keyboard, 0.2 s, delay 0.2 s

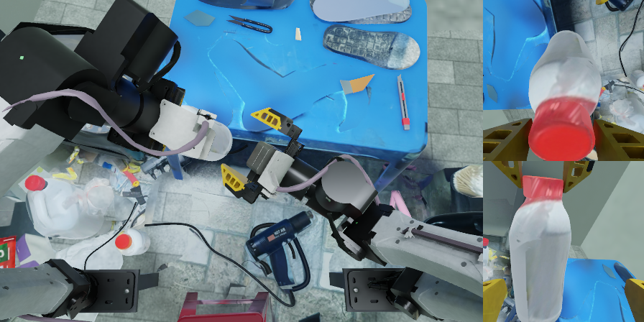R -7 538 191, -82 6 57, 50 -40 76, 94. L -122 485 208, 18 96 23, -36 28 -89, 47. Camera 1223, -2 96 29, 100 2 0

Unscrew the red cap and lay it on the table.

L> w1 x11
